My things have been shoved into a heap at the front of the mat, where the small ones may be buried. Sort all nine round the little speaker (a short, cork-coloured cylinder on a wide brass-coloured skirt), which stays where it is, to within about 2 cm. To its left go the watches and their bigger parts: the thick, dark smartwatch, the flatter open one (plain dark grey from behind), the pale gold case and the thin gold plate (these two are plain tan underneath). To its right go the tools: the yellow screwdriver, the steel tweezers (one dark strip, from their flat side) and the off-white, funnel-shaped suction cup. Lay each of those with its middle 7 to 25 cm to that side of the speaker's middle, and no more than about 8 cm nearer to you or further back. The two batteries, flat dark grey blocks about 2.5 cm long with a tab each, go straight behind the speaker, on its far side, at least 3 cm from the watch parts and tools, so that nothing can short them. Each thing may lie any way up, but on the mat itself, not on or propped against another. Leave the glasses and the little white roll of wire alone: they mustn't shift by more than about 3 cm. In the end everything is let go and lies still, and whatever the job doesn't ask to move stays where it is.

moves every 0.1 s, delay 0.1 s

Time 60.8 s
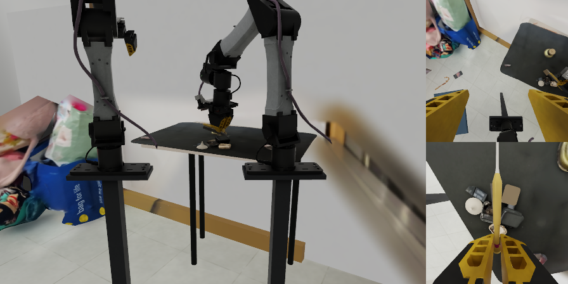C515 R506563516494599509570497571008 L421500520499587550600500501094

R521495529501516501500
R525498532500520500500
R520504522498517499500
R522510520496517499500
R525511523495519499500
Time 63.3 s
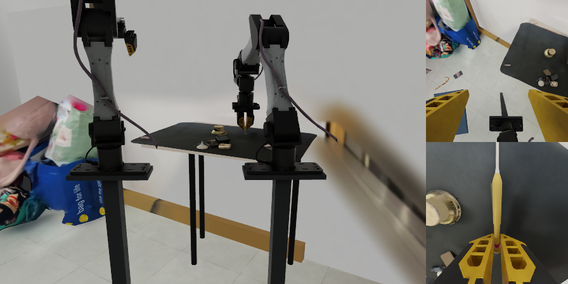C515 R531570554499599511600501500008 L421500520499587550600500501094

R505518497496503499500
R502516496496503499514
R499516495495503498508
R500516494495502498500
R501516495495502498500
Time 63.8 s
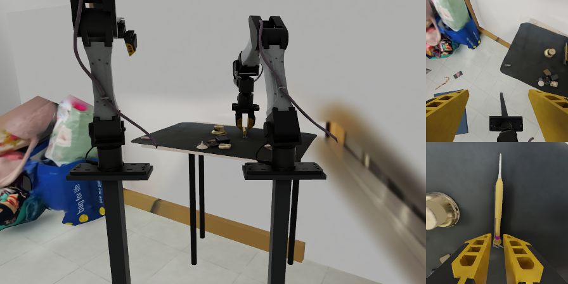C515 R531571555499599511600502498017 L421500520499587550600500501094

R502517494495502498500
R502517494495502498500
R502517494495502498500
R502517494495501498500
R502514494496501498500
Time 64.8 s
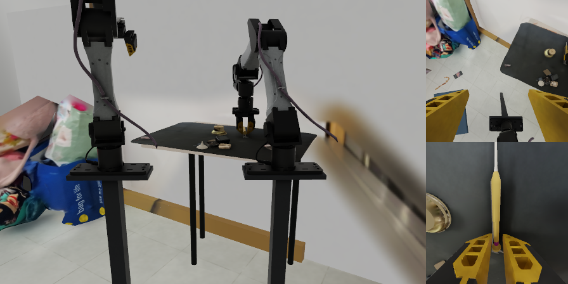C515 R531575554500600507600500496016 L421500520499587550600500501094

R500501498
R500501498
R500501498
R500501498
R500501498
R500501498
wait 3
R500500499500499500507
R500500499500499500507
R500499505500499500505
R500499510
R499498519
R499495527
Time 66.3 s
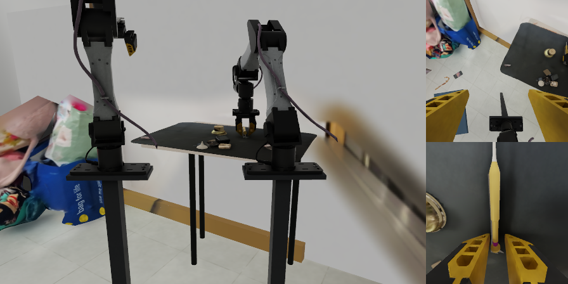C515 R532577553501600504600499496023 L421500520499587550600500501094

R500492524504499501500
R501492522503499501500
R501492520
R501494521503500501500
R501494519503500501500
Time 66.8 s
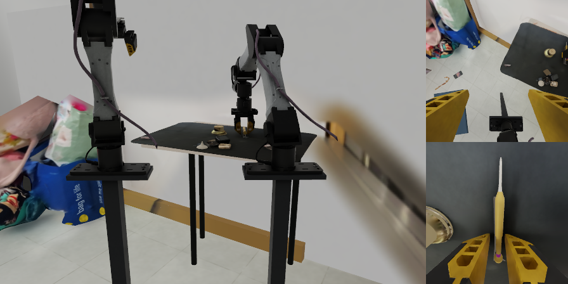C515 R531577559501600504600499496023 L421500520499587550600500501094

R502493519503500501500
R502493519503500501500
R502493519504500501500
R503494516503500501500
R503494512
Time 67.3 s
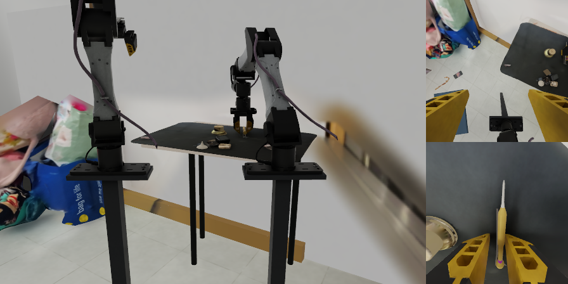C515 R530576563501600504600499496023 L421500520499587550600500501094

R503494511503500501500
R504494510503500501500
R504494509503500501500
R504494510503500501500
R504495508
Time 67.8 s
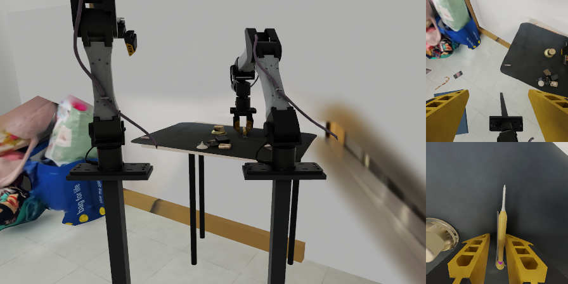C515 R530576564501600504600499497023 L421500520499587550600500501094

R503496506
R501499502
hold
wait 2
R500500500500500500495
R502500500500500500495
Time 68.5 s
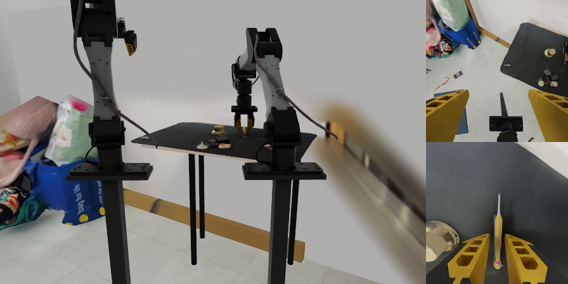C515 R531575566500600506600500497022 L421500520499587550600500501094

R502500500500500500492
R501500500500500500492
R501497500501500500493
R500495500501500500495
R500490500502500500495
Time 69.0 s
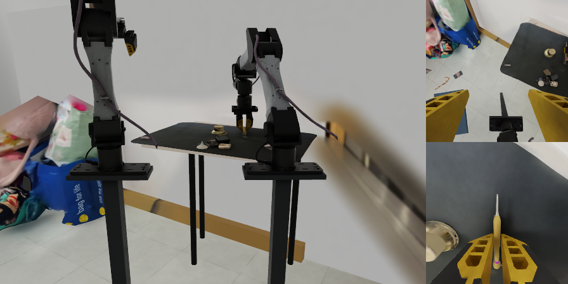C515 R532575566500600506600500497010 L421500520499587550600500501094

R500485500502500500495
R500481500503500500495
R500477501504500501506
R500477502505500501500
R500477503505500501500
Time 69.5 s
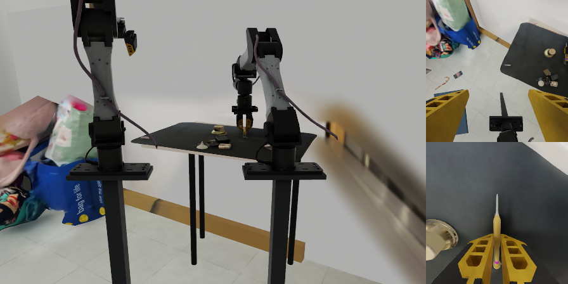C515 R532575565501600505600500497009 L421500520499587550600500501094

R500477503505500501500
R500477503505500500500
R500477503505500500500
R500477504506500500500
R499480504505500501500
R500487502503500501500
R500497500
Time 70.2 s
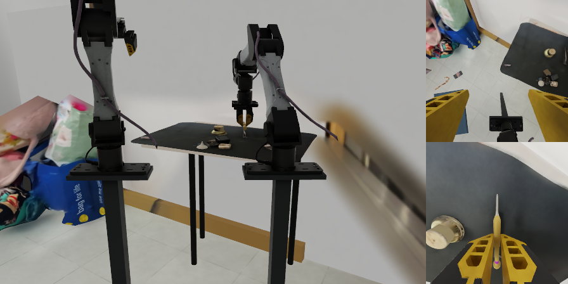C515 R532569566500600509600500497009 L421500520499587550600500501094

R500502499
R500503499
R500503499
R500503499
R500503499
R500503499
R501503499
R501502499
R501502499
R500502499
R500502499
R500502499
R507502495
R515501490500501499500
R525501483500502499500
R529496483502502500500
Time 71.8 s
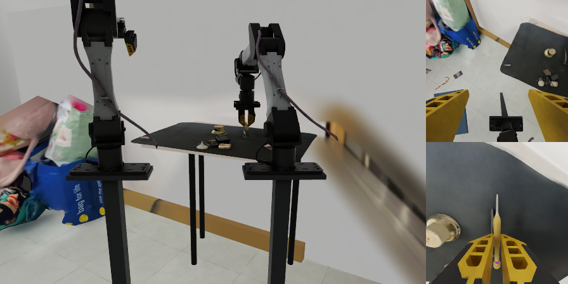C515 R535571563500600507600500496009 L421500520499587550600500501094

R522491488504501500500
R515498493503501500500
R508506494500500500500
R506512494
R506513495498500500500
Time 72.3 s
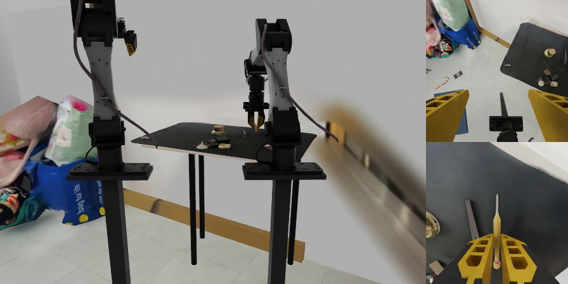C515 R543571560501600509600500493009 L421500520499587550600500501094

R504510495
R501511496
R500514496
R500516496497500500500
R500516496497500500500
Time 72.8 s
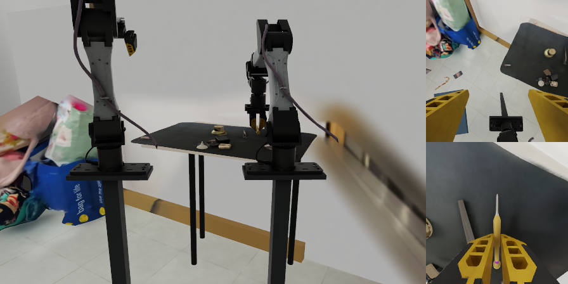C515 R544573559501600509600500493009 L421500520499587550600500501094

R500515496497500500500
R500515496497500500500
R497515496497500500516
R495515495497500500516
R495515495497500500509
R495515495496500500500
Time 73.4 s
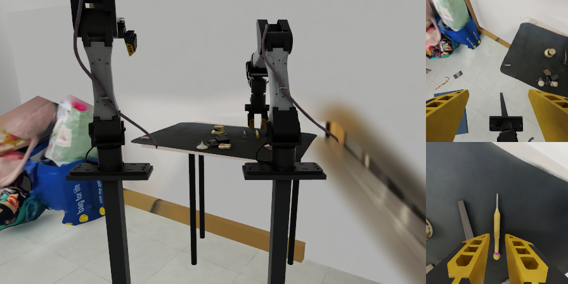C515 R544573559501600509600500493024 L421500520499587550600500501094

R496515495496500500500
R496515495497500500500
R496514495497500500500
R496514495497500500500
R497512495497500500500
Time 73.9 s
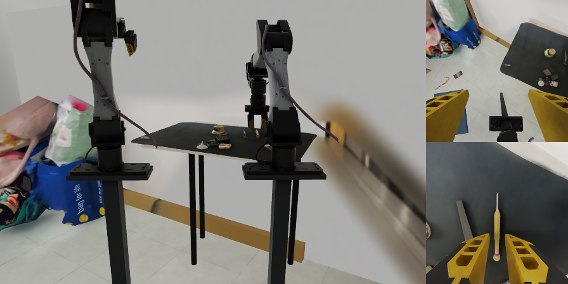C515 R544574559501600508600500493024 L421500520499587550600500501094

R497509497
R497504499
R498501500
hold
hold
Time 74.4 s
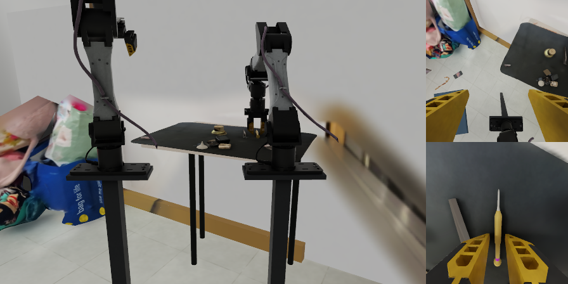C515 R544577558501600506600500493024 L421500520499587550600500501094

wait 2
R500488500502500500500
R500477501504500500500
R498456500508497500500
R496435499512493500500
R485435493513489500500
R476448486511486499500
R472469478506485499500
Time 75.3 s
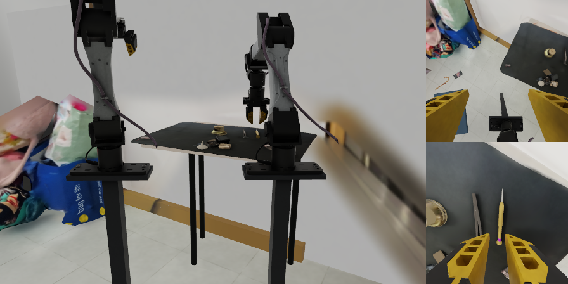C515 R541564556500599514600500498024 L421500520499587550600500501094

R471483474502485499500
R471486473502486499500
R470484475504486499500
R469483476505486500500
R469483477505486500500
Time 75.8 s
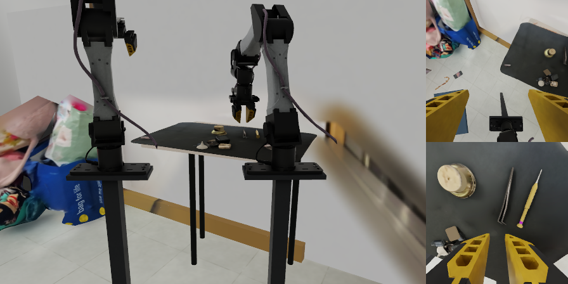C515 R527562544498599512599500517024 L421500520499587550600500501094

R470484477504487500500
R469485476504486501500
R469486476504487501500
R470486476504487501500
R469486476504487502500
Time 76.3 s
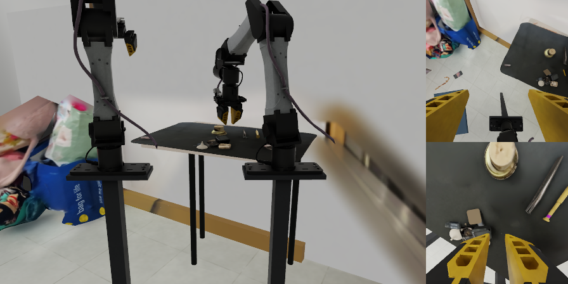C515 R513561533496599511594499535024 L421500520499587550600500501094

R469487476504487502500
R469487476503487502500
R470489477503488502500
R473491479503490502500
R477492482502492502500
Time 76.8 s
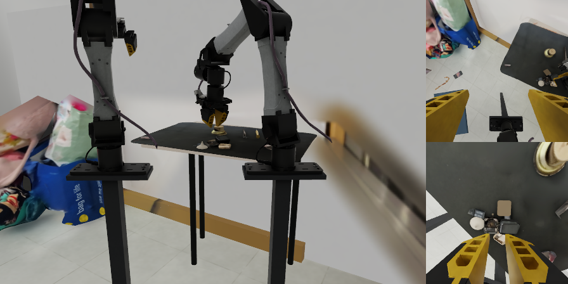C515 R499561522494599510585499553024 L421500520499587550600500501094

R481491487502494503500
R487491492503496503500
R491495495502497502500
R494498496501497501500
R495499497500498500500
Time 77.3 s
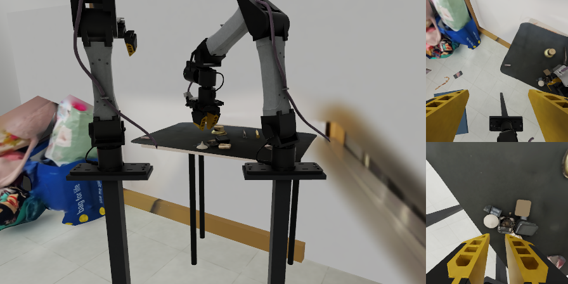C515 R493562516493599509580500560024 L421500520499587550600500501094

R496502497499498500500
R496504497
R496505497498498499500
R495505497498498499500
R496504498
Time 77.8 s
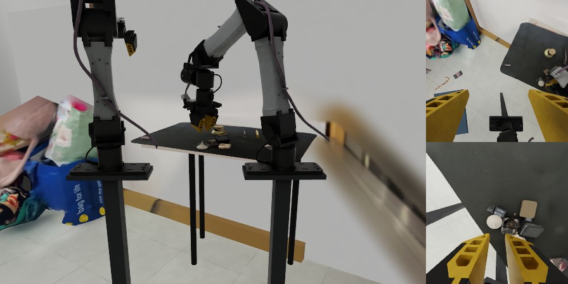C515 R491564515494600507579500562024 L421500520499587550600500501094

R497500500
R498497501
R498497501
R498497501
R498497501
R498497502
R499497502
R499497502
R499497502
R499497502
R499497502
R499497502
R499497502
R499503500500497499500
R499509498498495497500
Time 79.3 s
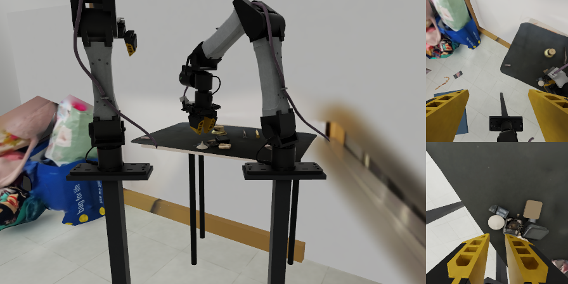C515 R491565514495600506578500562024 L421500520499587550600500501094

R500515497497494496500
R500519497496493495500
R501516497497494496500
R501513498498496497500
R500512499498497498500
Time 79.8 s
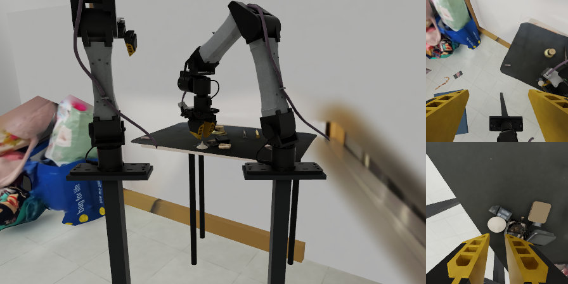C515 R490569513498600503575500566024 L421500520499587550600500501094

R500513499498498498500
R501513499498498497500
R501512499498498498500
R502512500498498498500
R501510500498498498500
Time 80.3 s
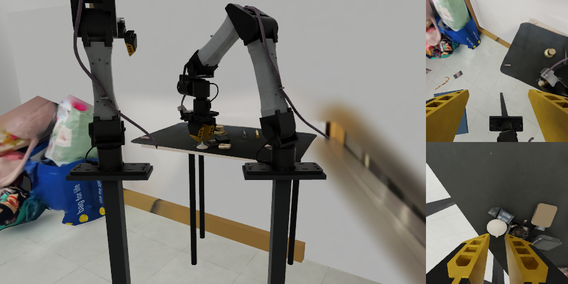C515 R490572513499600501575500567024 L421500520499587550600500501094

R502508499
R501506500
R501505500
R501505500
R501505500
R501504500
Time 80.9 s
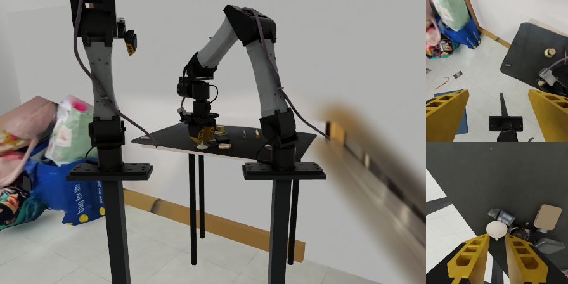C515 R491573513500600500574500567024 L421500520499587550600500501094

R501502501
hold
hold
R500500500500500500495
R500500500500500500495
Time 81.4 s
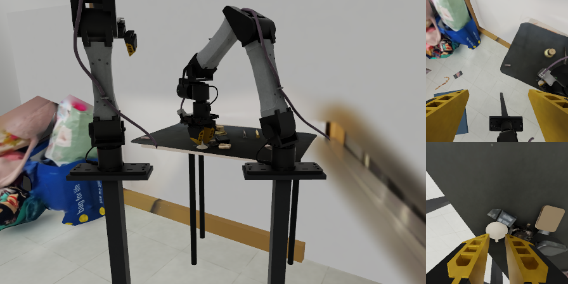C515 R491574513501600499573500568023 L421500520499587550600500501094

R500500500500500500492
R500500500500500500492
R500496500501500500493
R500492500502500501494
R500485501503501503495
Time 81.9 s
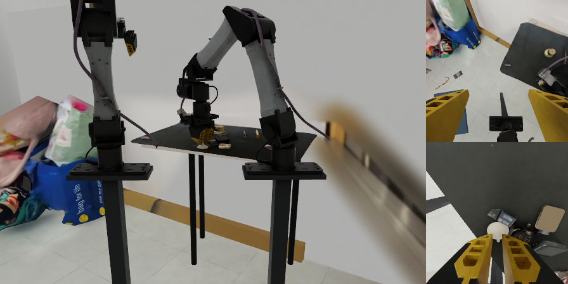C515 R491574513501600499573500568013 L421500520499587550600500501094

R500477501505501504495
R500472500506500505495
R501468500507500506495
R502475498505501504495
R504485496503501502495
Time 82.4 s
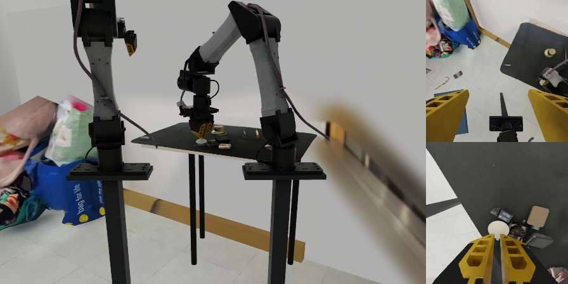C515 R489567514495600505573500568008 L421500520499587550600500501094

R505493495501501500495
R505494495500500500506
R505494495
R505494495
R504495496
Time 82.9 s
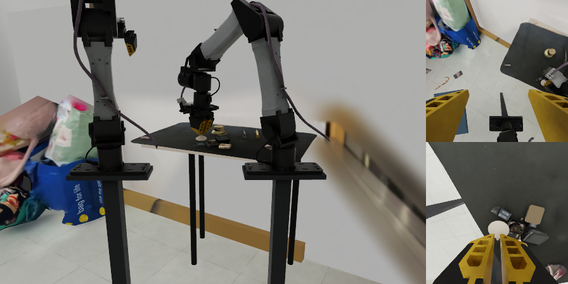C515 R489565514494600506573500568008 L421500520499587550600500501094

R503498496
R503501497
R502502498
R501501499
hold
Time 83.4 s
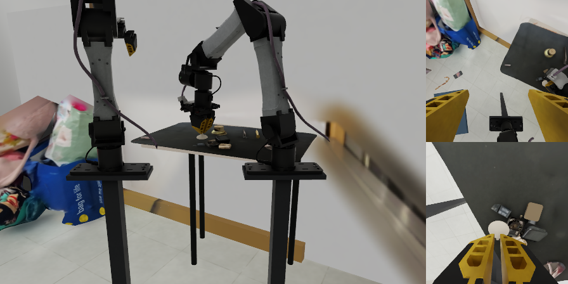C515 R490564514494600506573500568008 L421500520499587550600500501094

hold
R512498507501504500500
R523496514501507501500
R533493520502509501500
R537492524503510501500
R536493523503509501500
R537495523502508500500
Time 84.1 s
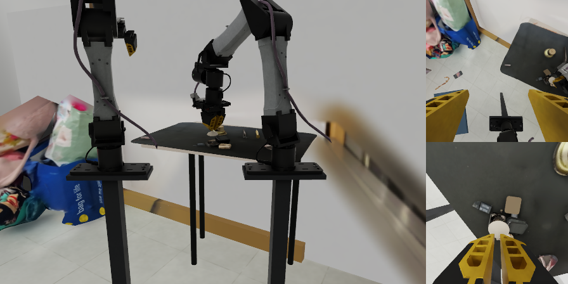C515 R501562519494599509580500559008 L421500520499587550600500501094

R537496523501508500500
R537497524501508500500
R524497517501505500500
R523497519502505500500
R527497522502506500500
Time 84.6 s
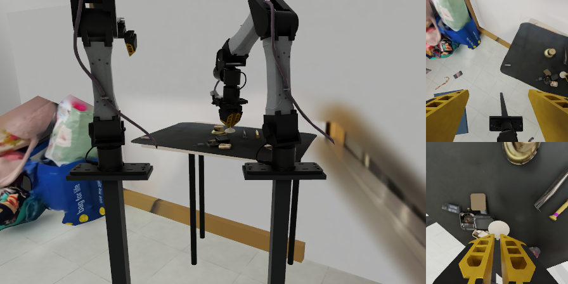C515 R515562527496599510587499548008 L421500520499587550600500501094

R535497528501508499500
R524497524501505500500
R523499525501505500500
R527502525500506499500
R535502530500509499500
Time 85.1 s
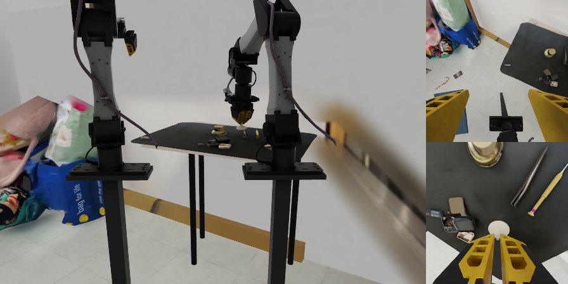C515 R527560533497599511592498539008 L421500520499587550600500501094

R525502523500506499500
R525502523500505499500
R528502525499506500500
R536502530499509500500
R526503523500506500500
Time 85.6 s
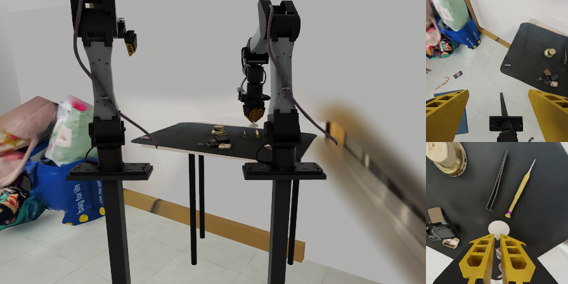C515 R539560541499599511596498528008 L421500520499587550600500501094

R526505523499506500500
R529506525499506500500
R537507530499509500500
R527507522499506500500
R518515517497505500500
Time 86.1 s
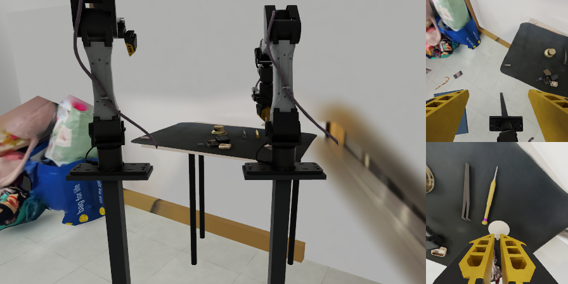C515 R551561548500600509599498517007 L421500520499587550600500501094

R513521514496504500500
R514525514495505500500
R515524512495506500500
R512517511497505500500
R508514509498504500500
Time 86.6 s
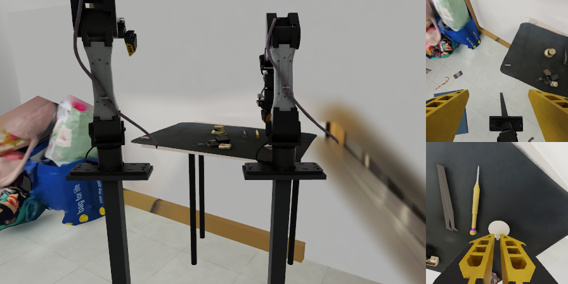C515 R556568551500600504599499513007 L421500520499587550600500501094

R506514508498503500500
R505515508498503500500
R505516507498502500500
R505514508
R505510508
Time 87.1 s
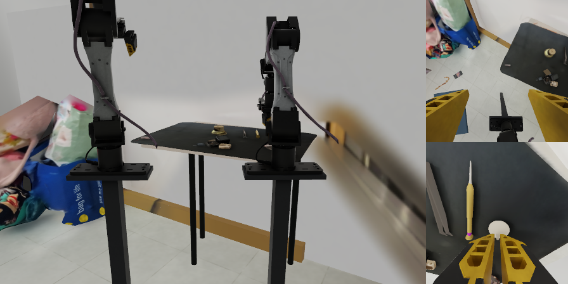C515 R556571551500600500599500512007 L421500520499587550600500501094

R505508509
R502508509500502500518
R499508509500502500518
R499508509500502500511
R500507509
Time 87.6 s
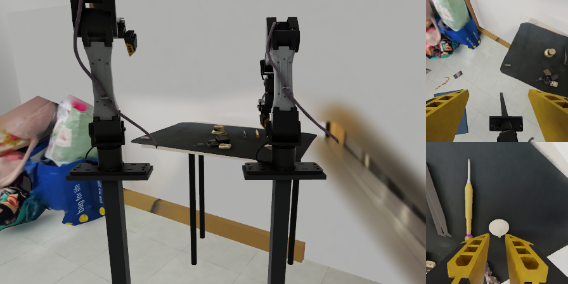C515 R556572551500600500599500511024 L421500520499587550600500501094

R501507509
R501507509
R501507509
R501507509
R501506506
R501504503
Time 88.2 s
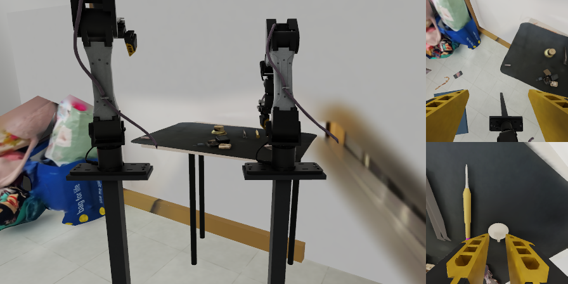C515 R556573553500600499599500510025 L421500520499587550600500501094

R500501503
R500500502
hold
hold
hold
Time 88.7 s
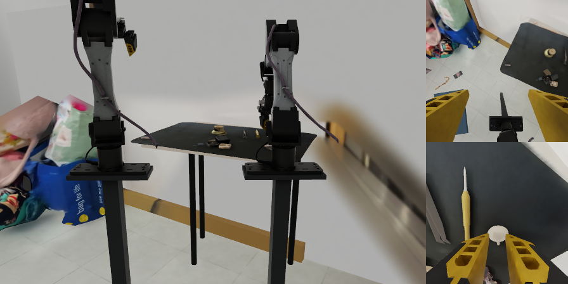C515 R556573554500600500600500510025 L421500520499587550600500501094

hold
R500488500503500500500
R500476500505500500500
R497462499508496499500
R494449498511492498500
R485450492511484498500
R474461485508477498500
R465480478503473498500
R463492475501472497500
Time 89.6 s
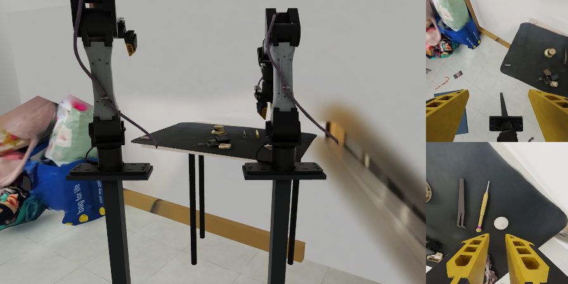C515 R552560553500599512597497522025 L421500520499587550600500501094

R463494476501472497500
R464492476502471497500
R465491477503471498505
R465491477502472498505
R466492476502472498500
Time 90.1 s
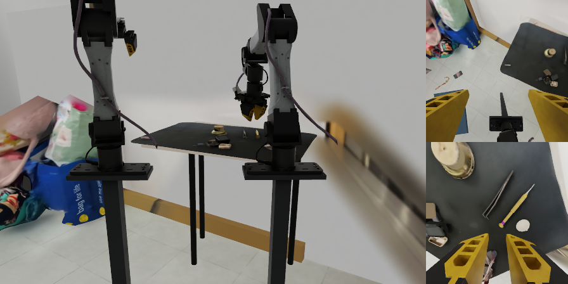C515 R536560546499599511584495554028 L421500520499587550600500501094

R465493476502472498500
R466493476502472498500
R466493477503472498500
R467494476503472498500
R467494476502472498500
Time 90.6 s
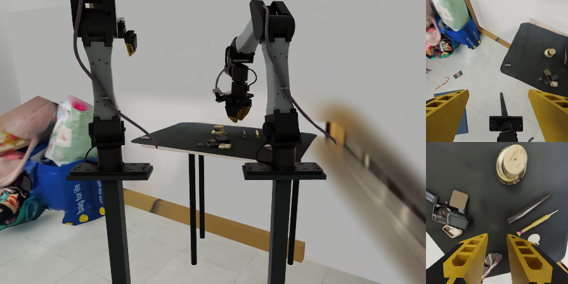C515 R521559539497599512560493579029 L421500520499587550600500501094

R467494476502472498505
R468494476502472498505
R468494475502472498500
R468494476502472498500
R469494476502472498500
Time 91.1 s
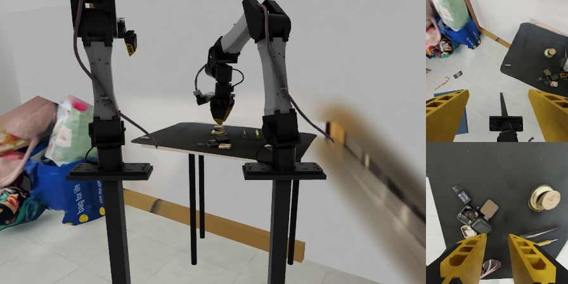C515 R506559531495599511530491595034 L421500520499587550600500501094

R470495477502473498500
R481495483502480499500
R483498485502482499500
R485500487501483498500
R483502486500483498500
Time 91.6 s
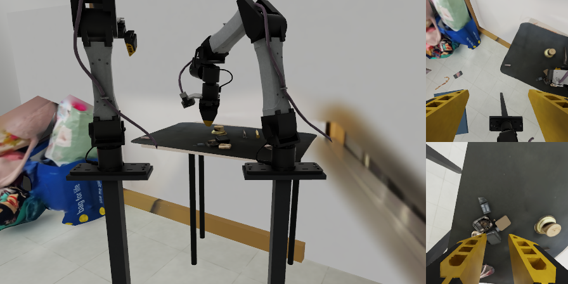C515 R495559525493599510502490599034 L421500520499587550600500501094

R488503489500486498500
R492506493499489497500
R494507495499491498500
R494508496499492498500
R494507496499492498500
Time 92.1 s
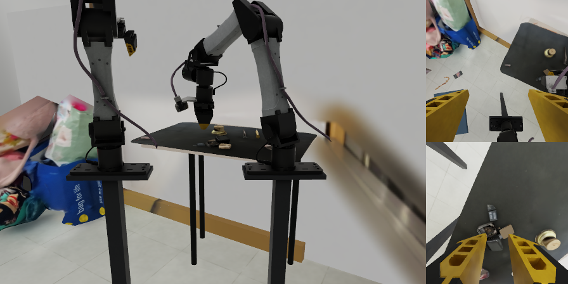C515 R491562522494599508489491599034 L421500520499587550600500501094

R494506496499493498500
R494506496499493498500
R494505496500493499500
R496502497500494499500
R497500498500496499500
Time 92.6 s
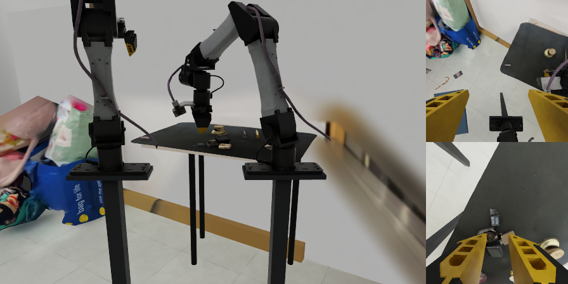C515 R489565521495600506483493598034 L421500520499587550600500501094

R499500498500497499500
R499499498500497499500
R499499497500497499500
R499499497500497499500
R500499498
hold
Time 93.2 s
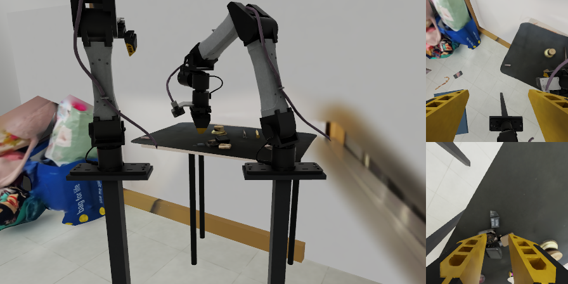C515 R488565521495600506481493598034 L421500520499587550600500501094

hold
hold
hold
R502505500499500499500
R504511501497500498500
R505517501496500497500
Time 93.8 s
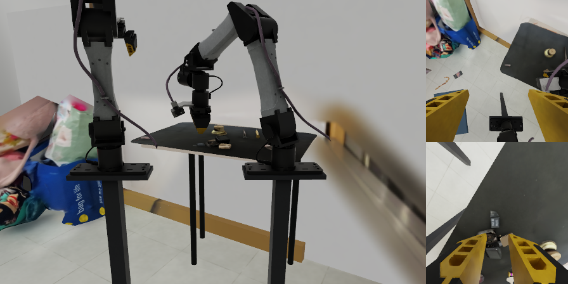C515 R488565521496600506480494598034 L421500520499587550600500501094

R506520501495500496500
R505519500496500496500
R504517501497500497500
R503512502
R503510502
